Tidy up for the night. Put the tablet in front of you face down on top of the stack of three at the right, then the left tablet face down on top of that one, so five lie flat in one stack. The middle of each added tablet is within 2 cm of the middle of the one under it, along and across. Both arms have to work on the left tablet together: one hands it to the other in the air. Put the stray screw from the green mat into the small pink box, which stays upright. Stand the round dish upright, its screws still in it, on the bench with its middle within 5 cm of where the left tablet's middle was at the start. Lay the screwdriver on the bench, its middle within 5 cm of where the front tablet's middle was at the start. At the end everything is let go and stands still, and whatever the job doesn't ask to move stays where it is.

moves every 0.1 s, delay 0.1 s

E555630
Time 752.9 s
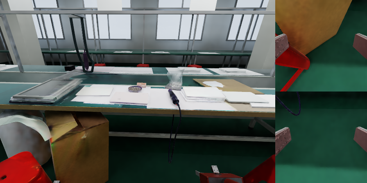C523 R599679379497567574600503501094e605640255 L404692368502566575600497500094e398643242 E502528

L502497502 E555630
R499502500 L503498502 E519584
L502499501 E501522
L502498501
L502498501
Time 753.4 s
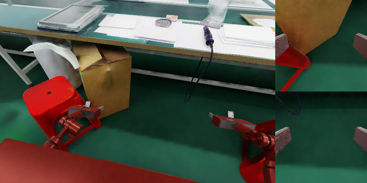C549 R622675353511567573598503482094e605635230 L428688378516566574598497482094e399637255 E511549

hold
R500493500e500493500 L501493500e500493500
R500486500e500486500 L500486500e500486500
R500483500e500483500 L500482500e500483500
R500482500e500483500 L500482500e500483500
R500482500e500482500 L500482500e500482500
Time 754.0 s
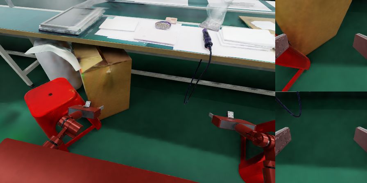C549 R623667356512567573598503481094e604627233 L429678384517566574598497480094e398629261 E511549

R500483500e500482500 L500482500e500482500
R500483500e500482500 L501482500e501482500
R500482500e500482500 L501482501e501483500
R500482500e500483500 L500482501e500483501
R500483500e500483500 L500482500e500483500
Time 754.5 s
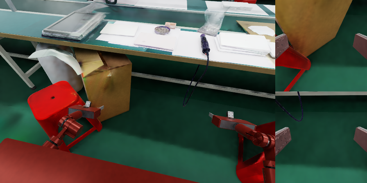C548 R625671353512567573598503481094e607631231 L432683381517566574598497480094e401633259 E511549

R500483500e500482500 L500482500e500482500
R500482500e500482500 L500482500e500482500
R500482500e500482500 L501482500e500482500
R500483500e500482500 L500483500e500482500
R500482500e500483500 L500482500e500483500
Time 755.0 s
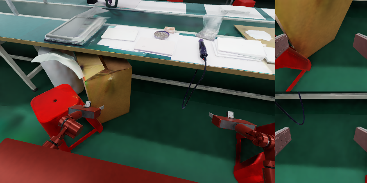C548 R621668354511567573598503482094e603629231 L427680380516566574598497481094e397631258 E511549

R500482500e500483500 L500482500e500483500
R500483500e500482500 L500482500e500482500
R500483500e500482500 L500482500e500482500
R500482500e500483500 L501482500e500483500
R500482500e500483500 L501482500e501483500
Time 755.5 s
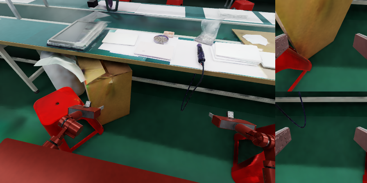C549 R622678349512567573598503481094e603638227 L428690378517566574598497480094e397640256 E511549

R500482500e500482500 L500483500e500482500
R500483500e500482500 L500482500e500482500
R500483500e500482500 L500482500e500482500
R500482500e500483500 L500483500e500483500
R500482500e500483500 L500482500e500483500
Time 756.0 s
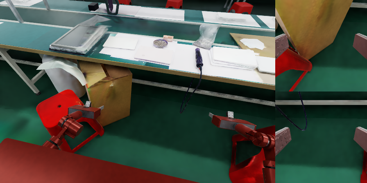C548 R626667356511567573598503482094e609627233 L433679382516566574598497481094e403630259 E511549

R500482500e500482500 L500482500e500482500
R500483500e500482500 L500483500e500482500
R500483500e500482500 L500483500e500483500
R500482500e500483500 L500482501e500483500
R500482500e500482500 L500482500e500482500
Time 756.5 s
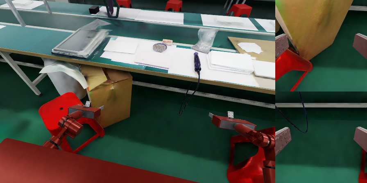C548 R624671356510567573599503483094e608632233 L430683379515566574598497482094e401634256 E511549

R500482500e500482500 L500482500e500482500
R500482500e500482500 L500482500e500483500
R500485500e500485500 L501484500e500485500
R501492500e500492500 L501491500e500492500
R500497500e500497500 L500498500e500497500
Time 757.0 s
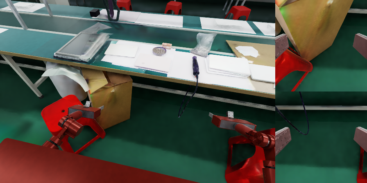C549 R625674350511567573598503483094e609635227 L431686374516565574598497482094e402638252 E511549

Re500499500 Le500499500
Re500499500 Le500499500
Re500499500 Le501500500
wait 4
R486498495501500505460 L504493499498501501460
R471496490501499510460 L509487497495501501460
R453494482501499516468 L515479495492502502460
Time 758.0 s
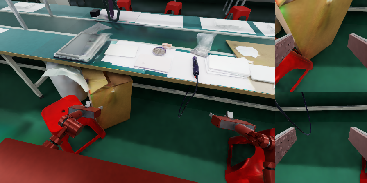C549 R619674348505567574598510484060e606636224 L433685373515569571598497482060e403637255 E511549

R441492477502499521486 L519473494490503504462
R437492476502498522493 L521469493489504504475
R437492476502498522500 L524466493488504504491
R436492476502499522500 L523465492487503504500
R436491475502499522500 L522467489487503504500
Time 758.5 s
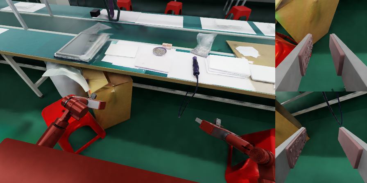C549 R586669336477560576586549487046e595637211 L444669369513584552597500476023e411634272 E511549

R436491475502498522500 L521470483487503504500
R436491475502498522500 L519474478487502504500
R437490476502499523500 L515478471486501504500
R437490476502499523500 L513481465485500504500e518485521
R436491475502499522500 L512483463485500504500e516485519
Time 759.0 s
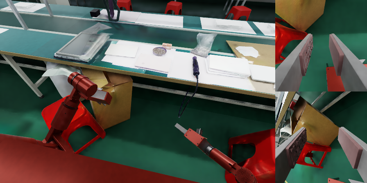C549 R551664323453541578558581493046e581634196 L454656354507596528596500473022e425626288 E511549

R437490475502499522500 L511483463486501504500
R436490475502498523500 L512483462486500504500
R437490476502499523500e483490484 L512484462485500504500
R438490476501499523500e477489489 L511484464486500503500e517486510
R438488476502499523500 L511485467487500503500e512488509
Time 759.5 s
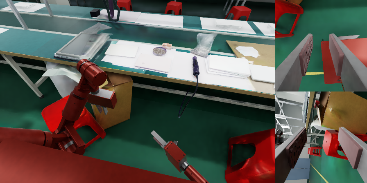C549 R517659310439514578520598498046e570629186 L460647334500600500596500474022e437619294 E511549

R451491482501499518500 L507489475490501503500
R464493487500499514500e483493503 L506492483493501502500
R483495494501500507500e495498502 L503496492497500501500
R496498499 L501498498e495499504
Le494500504
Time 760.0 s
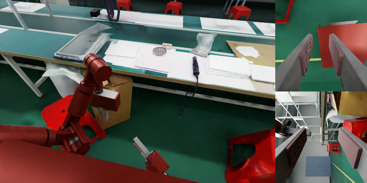C549 R500656304436500577500600500046e560625185 L462644326497599489596500473022e441616296 E511549

hold
hold
B505501498
B510502496
B514503494
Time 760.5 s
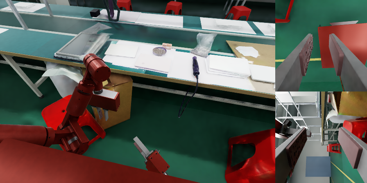C549 R500656304436500577500600500046e560625186 L462644326496599489596501473022e440616298 E511549

B517504493
B518504492
B518504492
B519503492
B519503492
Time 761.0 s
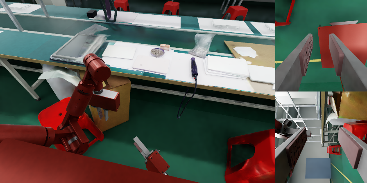C548 R497656313437500578500600500046e556625194 L459644335496599489596501472022e437616306 E511549

B519503493
B519504493
B518504492
B518504492
B518504492
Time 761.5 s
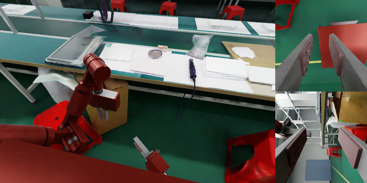C549 R495652311437500578500600500046e554621192 L457640334496599489596501472022e435612304 E511549

B518504492
B519504492
B519504492
B519504492
B518504492
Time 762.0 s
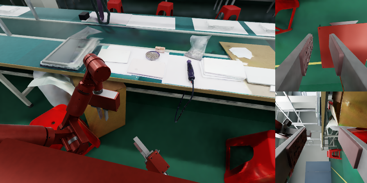C548 R499656309437500578500600500046e558625190 L461644331496599489596501472022e439616302 E511549

B518504492
B518504492
B518503492
B519503492
B519503492
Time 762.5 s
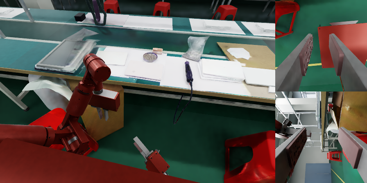C549 R498654310437500578500600500046e557622191 L460641332496599489596501472022e438613303 E511549

B519504492
B518504492
B518504492
B518504492
B518504492
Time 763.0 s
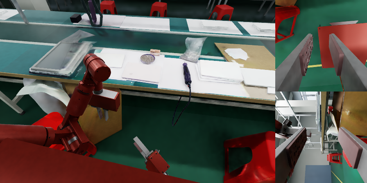C548 R496655312437500578500600500046e555624194 L458643335496599489596501472022e435615305 E511549

B519504493
B519504493
B519504492
B518504492
B518504492
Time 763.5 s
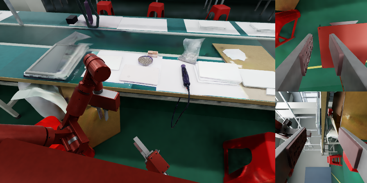C548 R497658313437500578500600500046e555627194 L459646335496599489596501472022e436618306 E511549

B518504492
B518504492
B518504492
B518504492
B518504492
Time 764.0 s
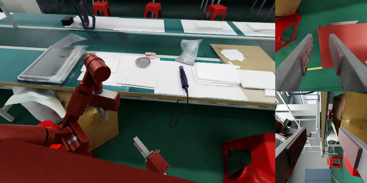C548 R499654314437500577500600500046e559623195 L461642336496599489596501473022e439614306 E511549

B519504492
B519504492
B519504492
B518504492
B518504492
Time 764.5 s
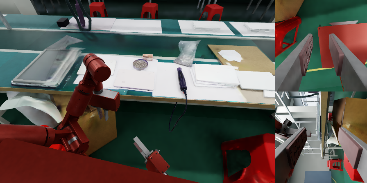C549 R498652313437500578500600500046e557621193 L460640335496599489596501472022e438612306 E511549

B518503492
B518503492
B519504492
B519504492
B519504493
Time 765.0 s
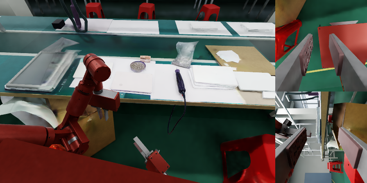C549 R496655307438500578500600500046e553624187 L457643329496599489596501471022e435615300 E511549

B518504492
B518504492
B518504492
B518504492
B518504492
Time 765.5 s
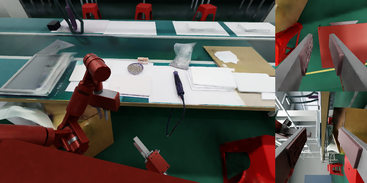C549 R497656310437500578500600500046e556625191 L459644332496599489596501472022e437616303 E511549

B518504492
B518504492
B519503492
B519503492
B519503493
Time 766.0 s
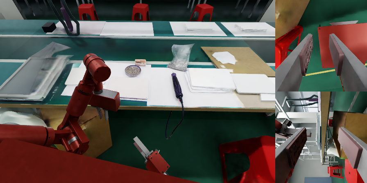C548 R499656312437500578500600500046e557625192 L460644334496599489596501472022e438616305 E511549

B519503493
B518503492
B518503492
B518503492
B519503492
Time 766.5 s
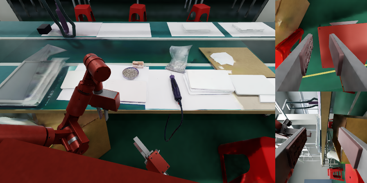C548 R496655312437500578500600500046e555623193 L458642334496599489596501472022e436615305 E511549

B519503492
B519503492
B519503492
B518503492
B518503492
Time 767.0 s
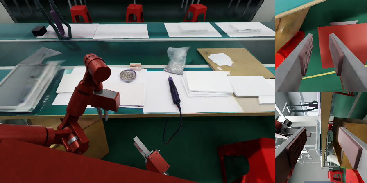C548 R498656314438500578500600500046e556625194 L460644337496599489596501471022e438616308 E511549

B518503492
B519503492
B519503492
B519503492
B519503492
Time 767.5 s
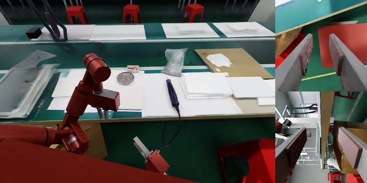C549 R496657311438500578500600500046e554626192 L458645334496599489596501472022e435617305 E511549

B518503493
B518503492
B518503492
B519503492
B519503492
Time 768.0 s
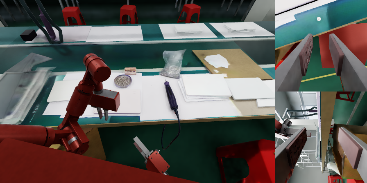C549 R499655311437500578500600500046e558624192 L461643333496599489596501472022e439615304 E511549

B519503492
B519503492
B514502494
B509501497
hold
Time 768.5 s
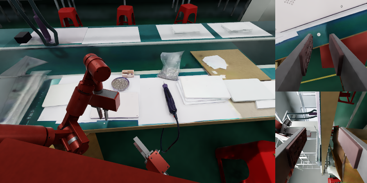C549 R497656310437500578500600500046e555625191 L458644333496599489596501472022e436617303 E511549

hold
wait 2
L497510496
L494520491
L495522491
L496521493e477511498
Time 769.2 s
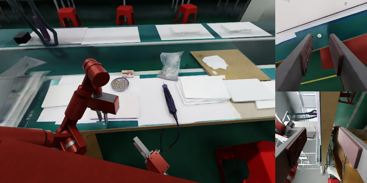C549 R496656310437500578500600500046e555625191 L457650330496599490596501472022e432620300 E511549

L498514497e476506504
L498509500
L500504500
hold
hold
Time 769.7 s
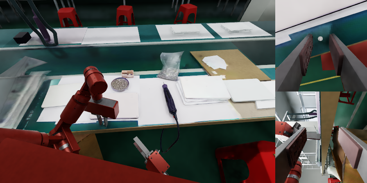C549 R496656310437500578500600500046e555625191 L456654329496599490596501472022e426622300 E511549

hold
L500501500
L500502500
hold
Le493499504
Le493499504
hold
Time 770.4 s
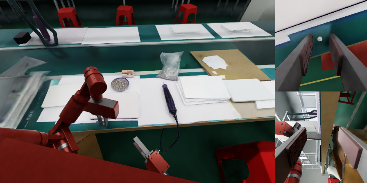C549 R496656310437500578500600500046e555625191 L456655329496599490596501472022e425622301 E511549

hold
hold
L500499500499500500492
L500498500499500500492
L500498500500500500482
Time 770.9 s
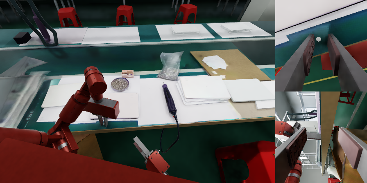C549 R496656310437500578500600500046e555625191 L457655329497599489596500471016e425622301 E511549

L499499500500500500484e493499504
Le493499504
hold
hold
L502491500
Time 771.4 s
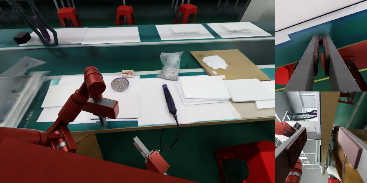C549 R496656310437500578500600500046e555625191 L456655329497599489596500472005e424621303 E511549

L504482500
L512481500
L519482501e505484517
L512490501e497489514
L501497501
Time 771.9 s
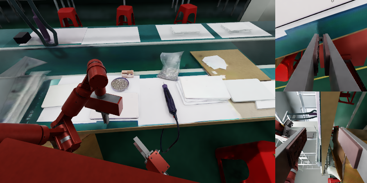C549 R496656310437500578500600500046e555625191 L462646329497599489596500472005e427617307 E511549

hold
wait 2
L503500513503501499496
L506500527506500498496
L509499544509499497496
L512498556511500497496e483478526
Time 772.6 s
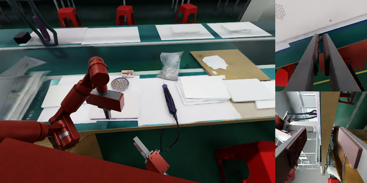C549 R496656310437500578500600500046e555625191 L464647340499600497596500472005e425613312 E511549

L513498560512500497496e484477525
L512498562512500497496
L512498561512499497496
L513497561513499497496
L513498560513500496496
